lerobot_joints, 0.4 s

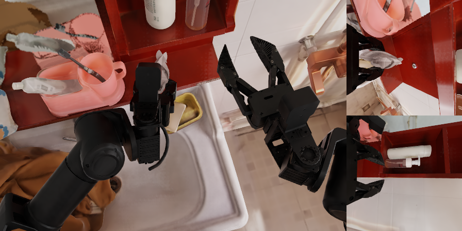R joints -6 -27 -6 -156 -67 60 -47, 484 -189 253, 99 10 -10, 10 -100 -1, 52. L joints -45 20 -49 -107 88 49 69, 542 -35 32, 73 -22 -65, -29 -96 1, 39. Camera 166 17 902, 30 -8 -95, -24 -97 0
{"right_j1.pos": -6.3, "right_j2.pos": -27.1, "right_j3.pos": -6.5, "right_j4.pos": -156.0, "right_j5.pos": -66.7, "right_j6.pos": 60.5, "right_j7.pos": -47.2, "right_grip.pos": 55, "left_j1.pos": -45.0, "left_j2.pos": 20.3, "left_j3.pos": -48.8, "left_j4.pos": -106.8, "left_j5.pos": 88.1, "left_j6.pos": 49.3, "left_j7.pos": 68.5, "left_grip.pos": 41}

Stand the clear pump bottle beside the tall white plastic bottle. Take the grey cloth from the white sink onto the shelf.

{"right_j1.pos": 13.8, "right_j2.pos": -33.7, "right_j3.pos": -32.7, "right_j4.pos": -153.2, "right_j5.pos": -65.5, "right_j6.pos": 52.2, "right_j7.pos": -18.7, "right_grip.pos": 55, "left_j1.pos": -45.9, "left_j2.pos": 19.7, "left_j3.pos": -50.0, "left_j4.pos": -101.7, "left_j5.pos": 84.7, "left_j6.pos": 48.7, "left_j7.pos": 63.5, "left_grip.pos": 72}
